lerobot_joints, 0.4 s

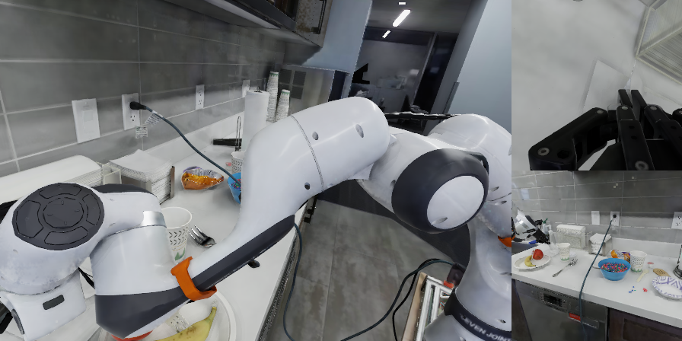R joints 45 57 1 -61 -46 143 -147, 665 598 61, 64 8 -76, 55 -74 38, 9. Camera 182 647 487, 51 -76 -40, -79 -60 13
{"j1.pos": 45.0, "j2.pos": 57.3, "j3.pos": 1.4, "j4.pos": -60.7, "j5.pos": -46.3, "j6.pos": 143.1, "j7.pos": -147.5, "grip.pos": 10}

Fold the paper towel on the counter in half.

{"j1.pos": 44.9, "j2.pos": 60.7, "j3.pos": 1.8, "j4.pos": -55.6, "j5.pos": -45.5, "j6.pos": 141.1, "j7.pos": -149.8, "grip.pos": 0}
